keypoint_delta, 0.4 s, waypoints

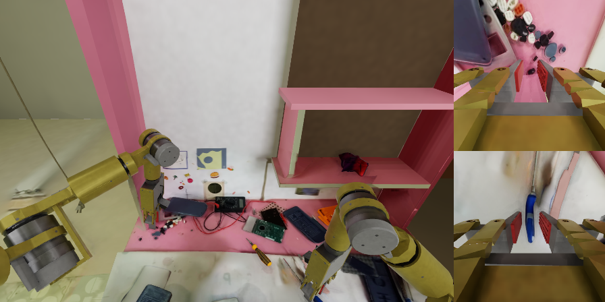R 234 628 290, -1 100 0, 84 0 54, 30. L -261 630 525, -16 99 2, -13 0 -99, 23. Base. Camera 652, 0 53 85, 100 0 0

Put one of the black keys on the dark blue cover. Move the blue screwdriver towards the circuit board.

R499505500496499498503500503 L499504499498501494499501503
